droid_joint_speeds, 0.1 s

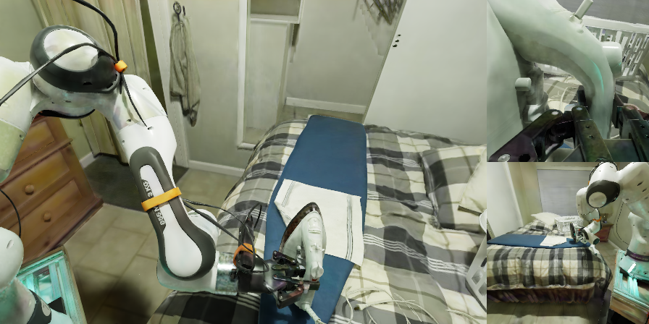R joints 44 54 -51 -140 -141 120 22, 528 -283 173, 75 -65 -8, -63 -75 17, 27. Camera 214 -405 714, 52 62 -59, 78 -63 2

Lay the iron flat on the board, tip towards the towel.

[0.17, 0.06, -0.12, 0.10, 0.34, 0.29, -0.85, 1.00]
